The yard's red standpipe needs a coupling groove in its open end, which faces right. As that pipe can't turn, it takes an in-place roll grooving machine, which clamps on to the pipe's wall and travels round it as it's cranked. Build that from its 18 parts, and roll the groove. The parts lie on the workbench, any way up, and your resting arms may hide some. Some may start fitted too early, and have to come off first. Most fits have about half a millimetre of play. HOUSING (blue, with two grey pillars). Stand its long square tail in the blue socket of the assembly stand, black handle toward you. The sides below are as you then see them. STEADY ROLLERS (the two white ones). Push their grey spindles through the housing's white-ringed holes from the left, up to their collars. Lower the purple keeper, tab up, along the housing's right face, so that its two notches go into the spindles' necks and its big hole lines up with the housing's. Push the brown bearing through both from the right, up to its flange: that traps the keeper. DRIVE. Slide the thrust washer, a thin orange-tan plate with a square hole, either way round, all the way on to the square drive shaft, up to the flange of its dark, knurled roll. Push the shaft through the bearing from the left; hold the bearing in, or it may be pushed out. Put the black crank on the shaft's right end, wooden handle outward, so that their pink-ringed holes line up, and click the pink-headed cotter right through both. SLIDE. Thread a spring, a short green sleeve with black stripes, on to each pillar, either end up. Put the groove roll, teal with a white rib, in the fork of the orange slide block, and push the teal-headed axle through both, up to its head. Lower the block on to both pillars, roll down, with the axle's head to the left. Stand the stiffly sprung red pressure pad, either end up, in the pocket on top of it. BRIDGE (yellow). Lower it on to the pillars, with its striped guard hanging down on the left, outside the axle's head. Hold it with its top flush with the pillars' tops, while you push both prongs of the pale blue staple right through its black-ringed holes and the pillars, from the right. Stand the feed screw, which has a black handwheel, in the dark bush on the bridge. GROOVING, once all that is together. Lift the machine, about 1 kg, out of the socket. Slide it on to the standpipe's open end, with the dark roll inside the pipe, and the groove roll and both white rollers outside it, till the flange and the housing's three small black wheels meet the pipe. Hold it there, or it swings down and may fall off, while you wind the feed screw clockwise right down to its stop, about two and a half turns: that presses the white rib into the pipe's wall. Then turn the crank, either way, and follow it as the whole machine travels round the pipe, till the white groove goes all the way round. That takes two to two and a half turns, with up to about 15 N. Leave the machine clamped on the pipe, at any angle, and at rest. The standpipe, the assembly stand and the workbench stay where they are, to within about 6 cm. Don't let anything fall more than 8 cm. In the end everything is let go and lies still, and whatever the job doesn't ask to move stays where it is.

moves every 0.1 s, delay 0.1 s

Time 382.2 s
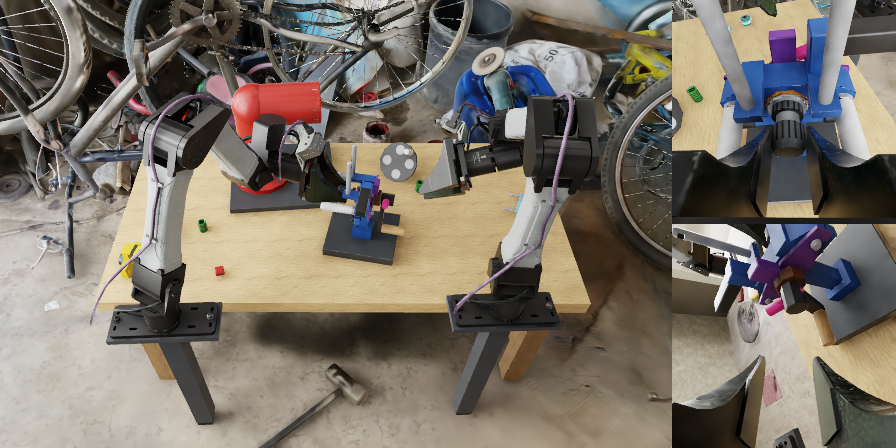C548 R547705455407536505534581547042 L509714460597511478477508403028

L501501501505495502490
L501501502503495502490
L500501502502495503490
L501501501502495503490
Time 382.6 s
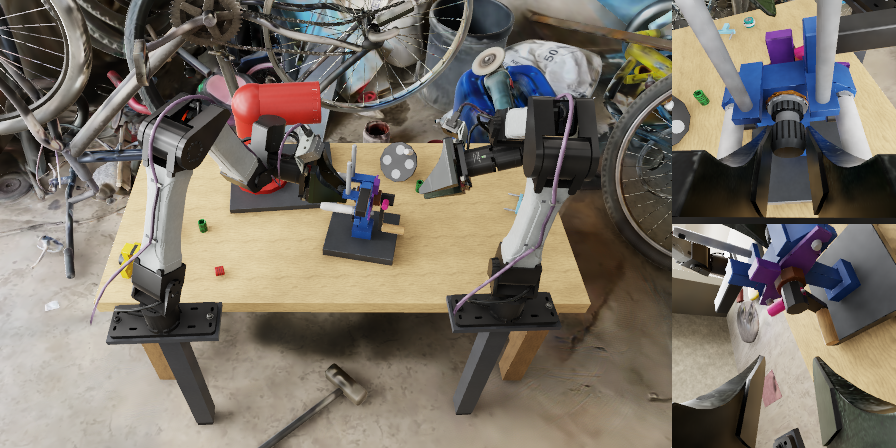C548 R547705455407536505534581547042 L509714460597511478477511403028

L501501502502495503514
L501501502501495503512
L500501502501495503511
L496502509501492503500
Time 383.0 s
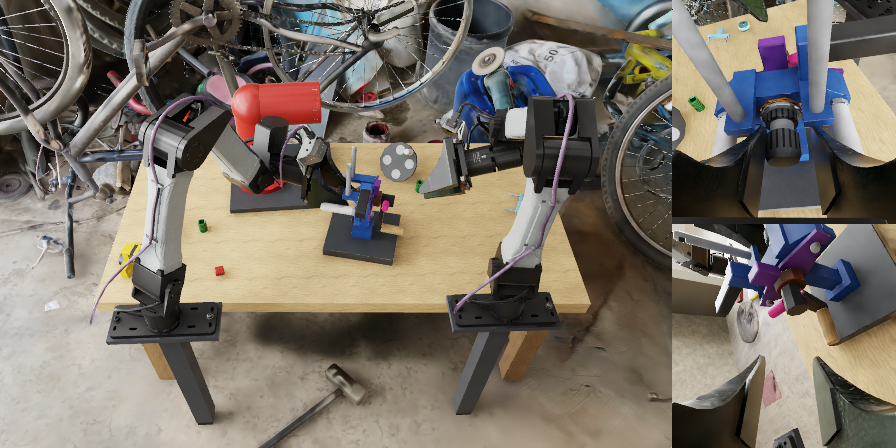C548 R547705455407536505534581548042 L511713458596511476475512404039

L496502509501492503500
L496501509500493503500
L496501509500495502500
L496502508500496501500
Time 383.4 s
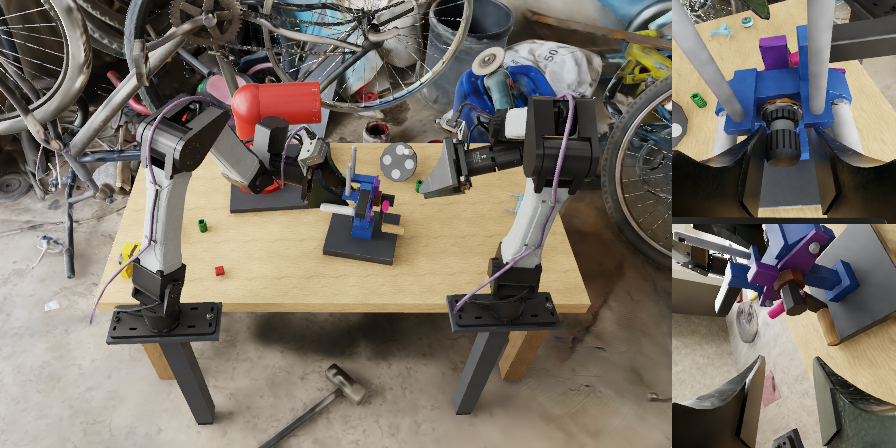C548 R547705455407536505534581548042 L510713458597513479478512403039

L496502508500496501500
L497502507500496501500
L497502506500497501500
L497502505
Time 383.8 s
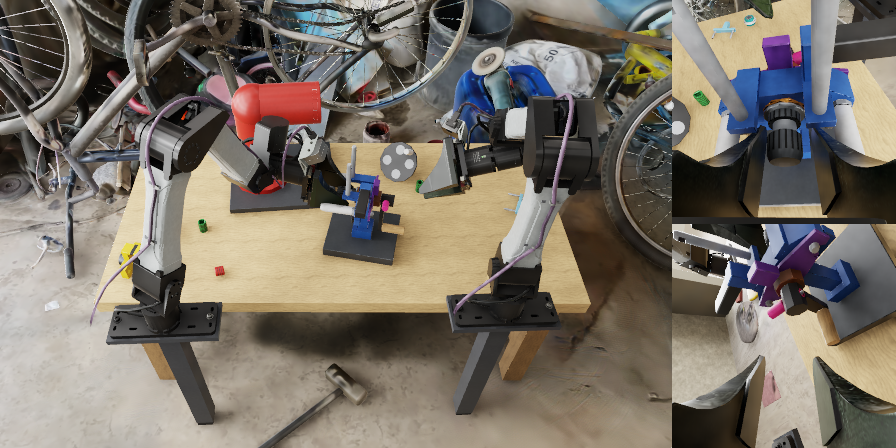C548 R547705455407536505534581548042 L510713459597513481479513403039

L498502503
L498502502
L498502502
L498502501
L499502501
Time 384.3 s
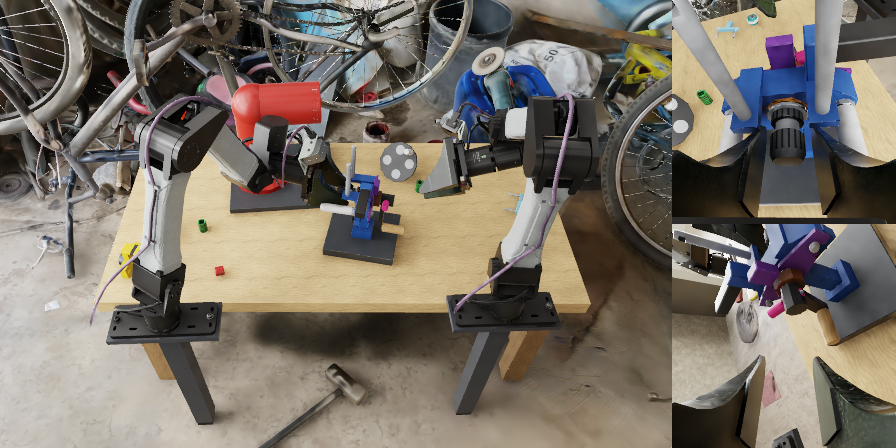C548 R547705455407536505534581548042 L510713460597513482480513403039

L499502500
L500502499
L500502499
L500502499
L500502499
L500502499
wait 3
R504510508502500492500
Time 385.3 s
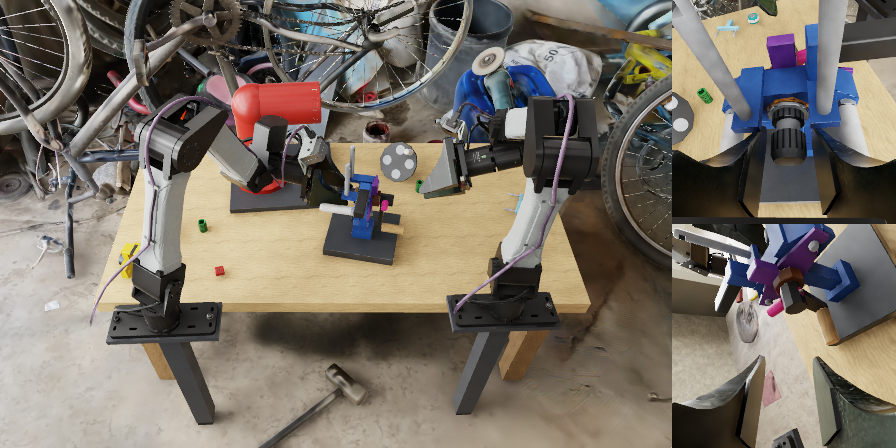C548 R547705455407536505534581548042 L510713460597514482480513403039

R507520516505500484500
R513531534511503471500
R517537551516506461500
R518533567521511457500
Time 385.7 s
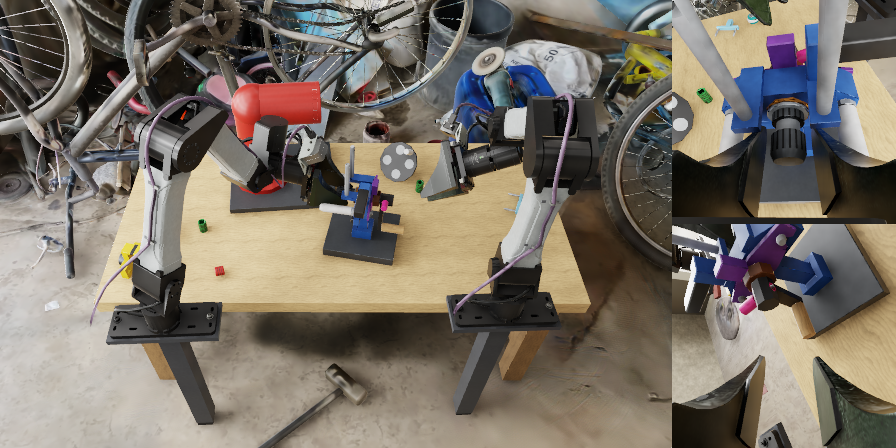C548 R551715461420559510554565553042 L510713460597514482480513403039

R519527579526516457500
R520518583528521462500
R519511584530525467500
R516504580531527473500
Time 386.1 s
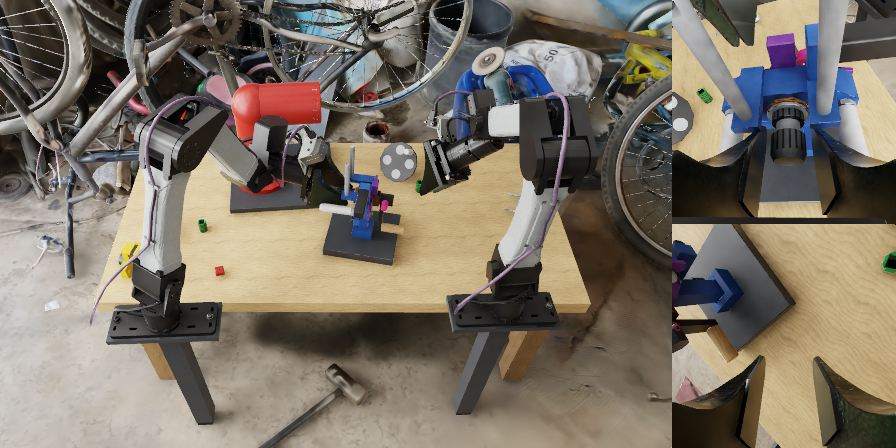C548 R554722476445578531577532556042 L510713460597514482480513403039

R514500574531529478500
R509509557524525484500
R506517543518521488500
R504524525508513492500
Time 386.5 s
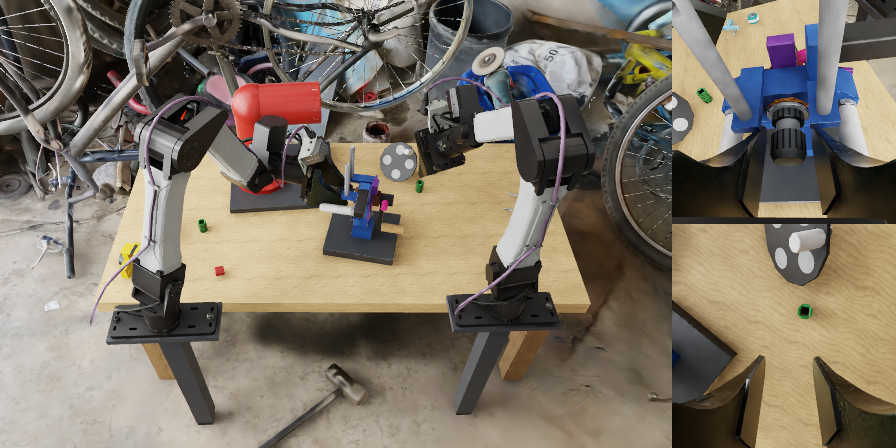C548 R556726491470576558591503542042 L510713460597514482480513403039

R501526512502507494500
R500517509501504497500
R499511509502503498500
R498506509502502498500
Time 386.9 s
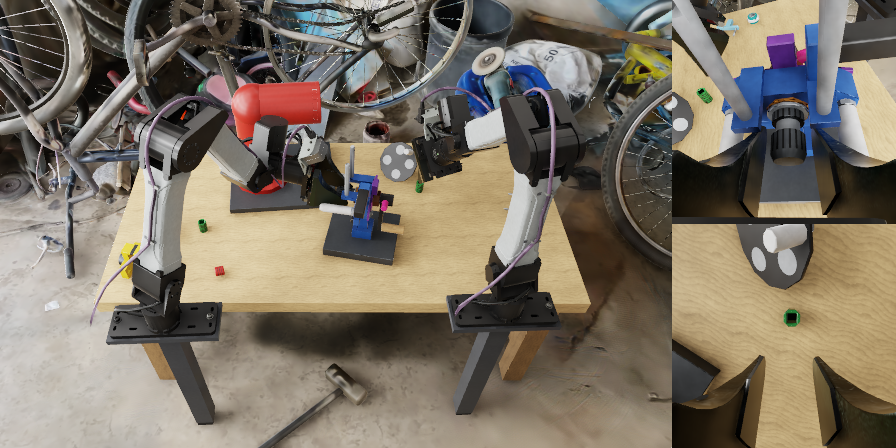C548 R557730492474577558592501540042 L510713460597514482480513403039

R498505509503502498500
R498505509502502498500
R498505509502502498500
R498504507
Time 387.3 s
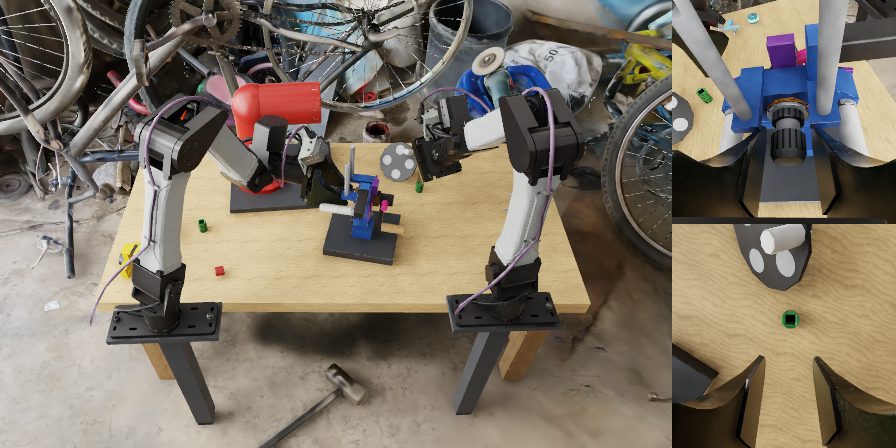C548 R557731492475578558592500539042 L510713460597514482480513403039

R498499507503501500500
R499496507503501500500
R499496505
R499498502
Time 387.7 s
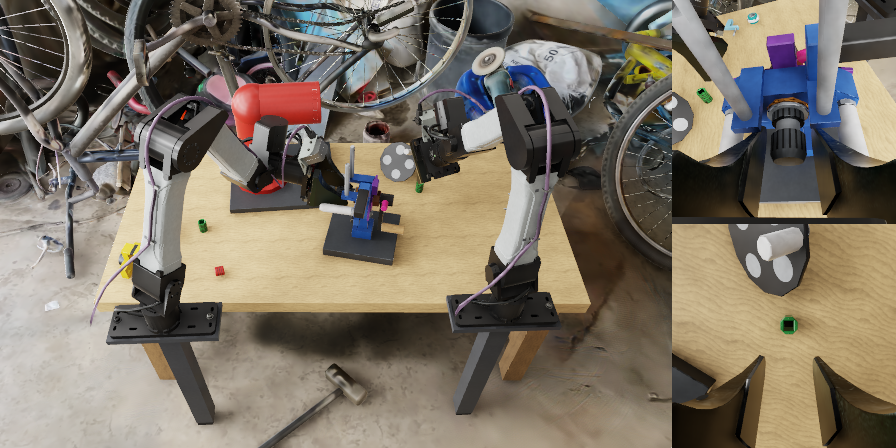C548 R557731493477577560593499538042 L510713460597514482480513403039

R499499501
hold
R499499501
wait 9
R499501506502498501500
R498503512504496503500
R496512517504496502500
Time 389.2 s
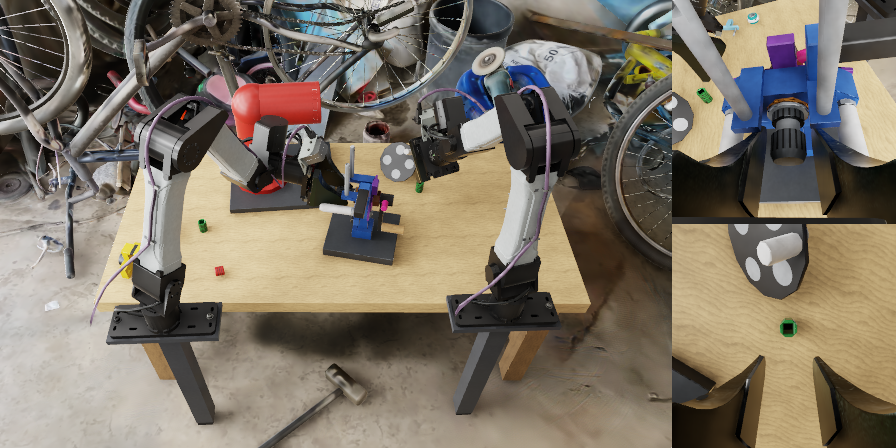C548 R556733495476576560592499538042 L510713460597514482480513403039

R496518519503497502500
R496519515502498501494
R497516511502498501494
R497511509502498501494
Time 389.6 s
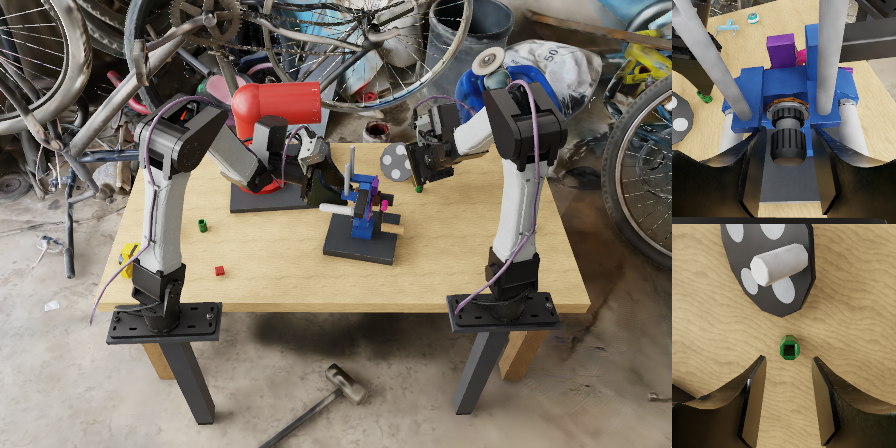C548 R555740498475577559592500539036 L510713460597514482480513403039

R498510509
R498510507501498500500
R499510504
R499506503
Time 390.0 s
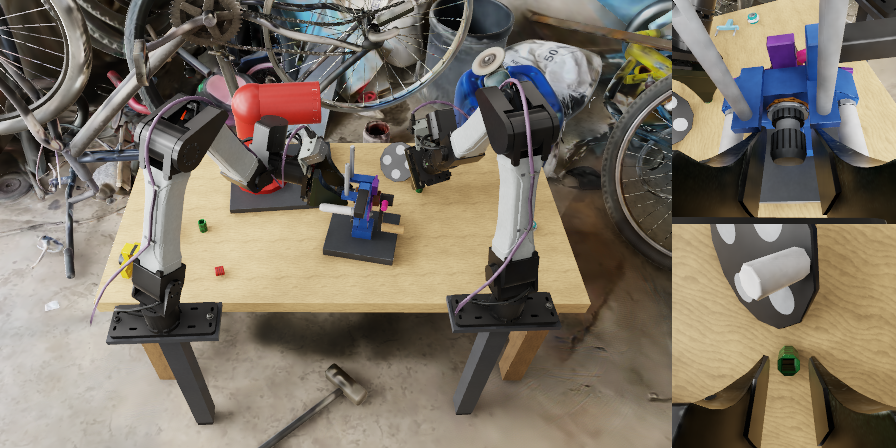C548 R554744499475577559592500539034 L510713460597514482480513403039

R499502502
hold
hold
hold
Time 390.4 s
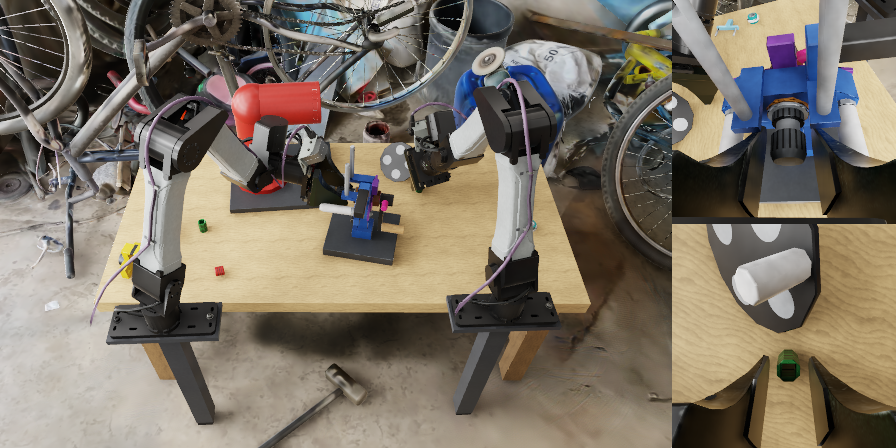C548 R554744500475576560592499539034 L510713460597514482480513403039

hold
hold
hold
hold
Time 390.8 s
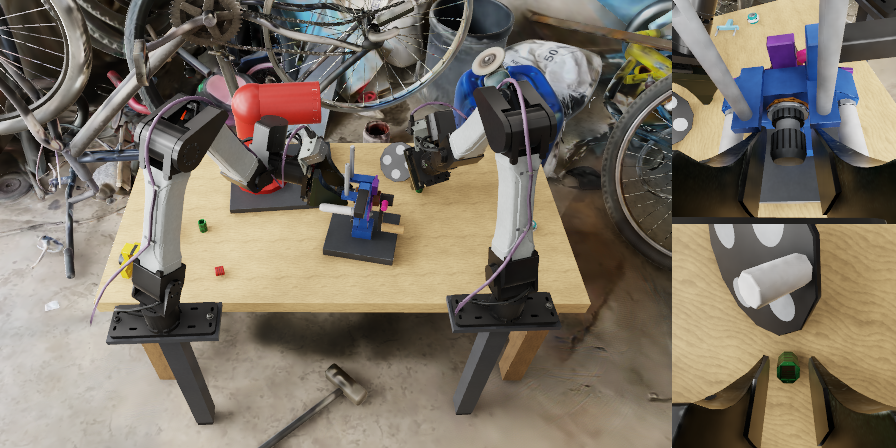C548 R554744500474576560592499540034 L510713460597514482480513403039

R501501499
R501501499
R502501498
R502501499
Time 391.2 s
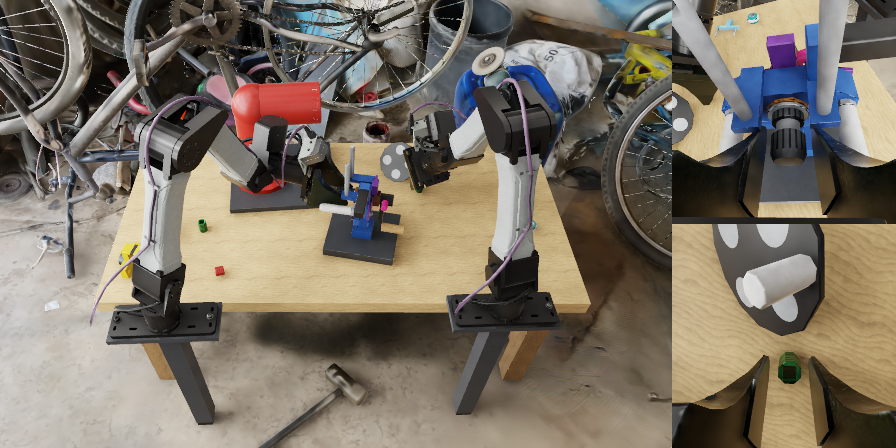C548 R554744500474576560591499541034 L510713460597514482480513403039

R502502498498500500500
R501503496
R501503496
R501503496
R501503497
R501503497
R501503497
R501502497
R501502497
R501502497
R501502497
R501502497
R501502497
R501501498
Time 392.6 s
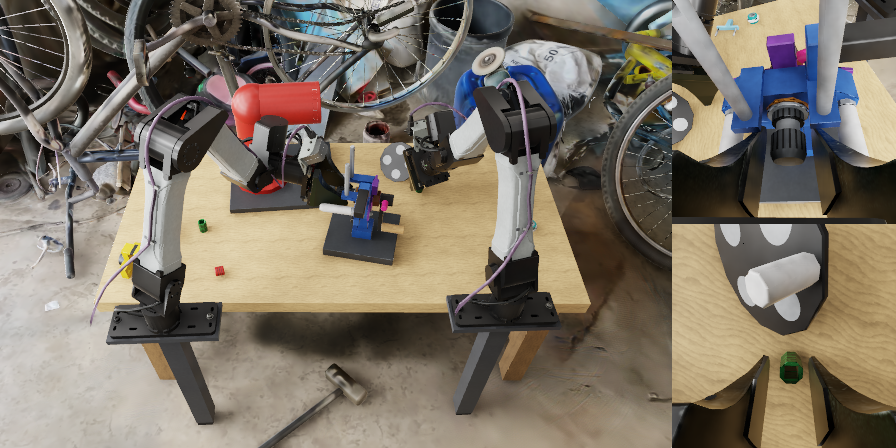C548 R554744500473576559591500541034 L510713460597514482480513403039

R501501498
hold
R500500499499500500466
R500500500500500500466
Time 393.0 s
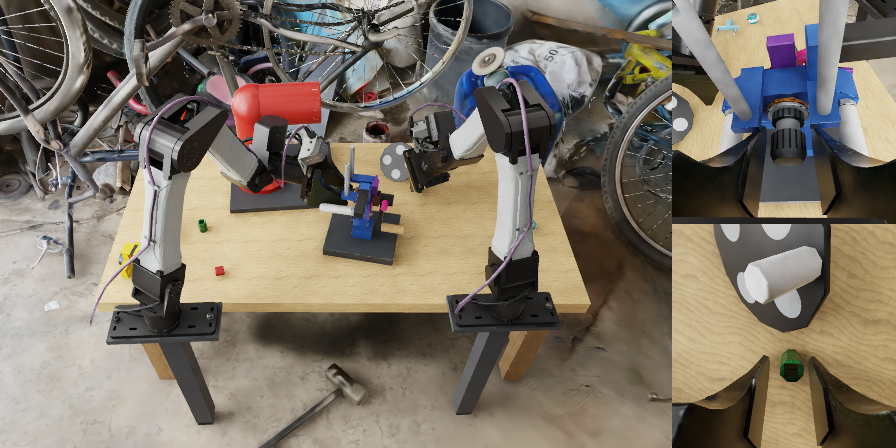C548 R554745499474577558591500541017 L510713460597514482480513403039

R500500500500500500483
R500499501500500500484
R500499501500500500484
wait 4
R500496497498500500490 L495498499498500501500
R501493493496500499490 L490497497497501501500
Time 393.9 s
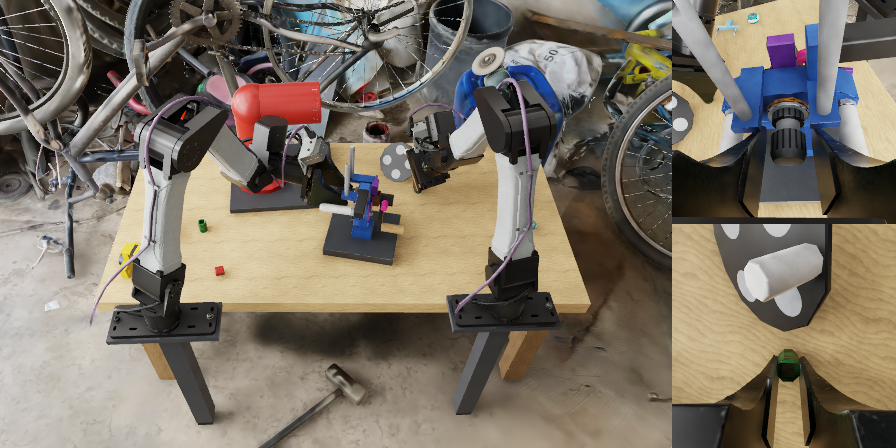C548 R554745499474577558591500541017 L510714460597514482480513403039

R502487492496500499490 L487492497497501502500
R502481490496500499490 L484485496
R500471490497498499490 L485475498502501499500
R496462493499497499490 L486467499507501497500
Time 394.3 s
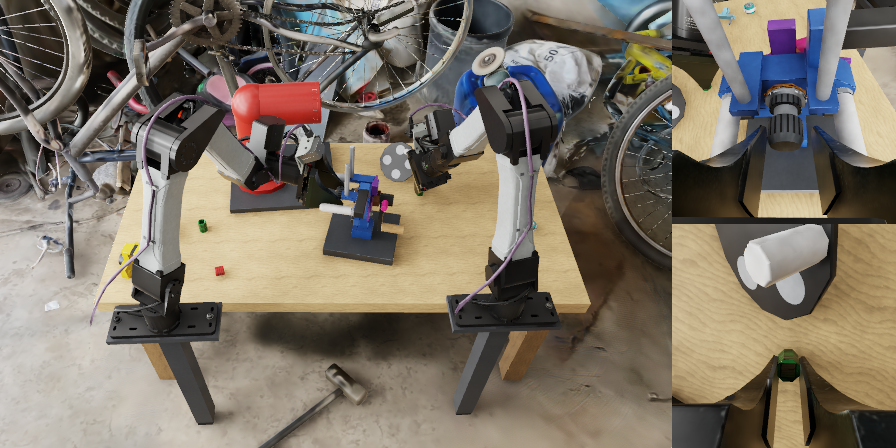C548 R555744495475582552591501541017 L507713460597516482481507402039

R489454494500493500490 L488467501513499495500
R484452491500489500490 L490469502518498494500
R472449481497481499490 L491472500522496494500
R461447472495474499490 L492471501526494493500
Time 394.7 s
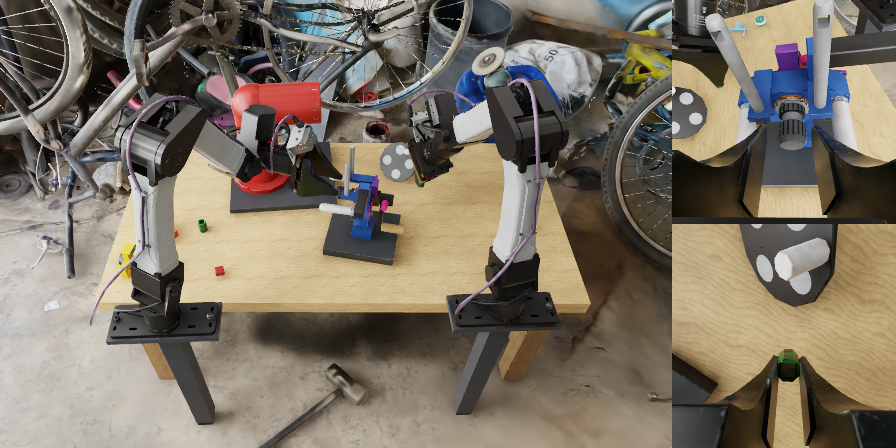C548 R552732494472583548588502548018 L504706460598514485482517403039

R455437467495470499490 L490465503531491491500
R453429463496469500490 L490459505536489490500
R457422461497470500490 L486450503543486487500
R460419460497471501490 L482442502549483485500
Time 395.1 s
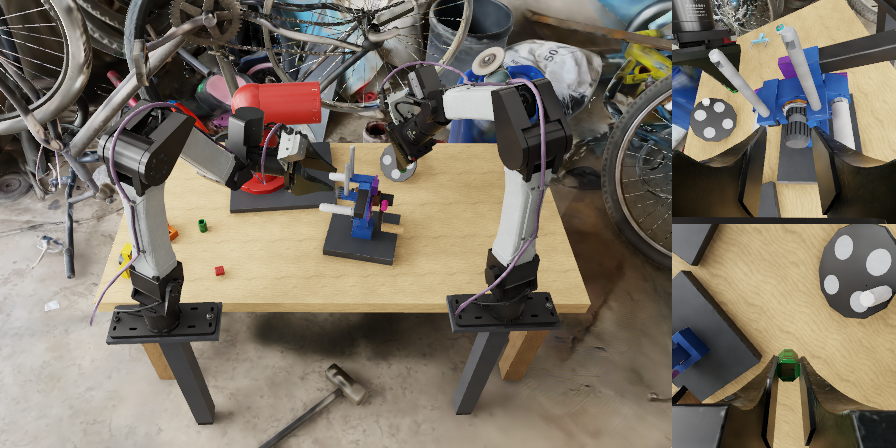C548 R536713488459584536570504572018 L501699459599510495492542410039

R465420455497471501490 L477440498549481485500
R468422450497471501490 L475439496549479484500
R466425447500470502490 L477449495541481487500
R463426448503469504490 L480459493533484489500
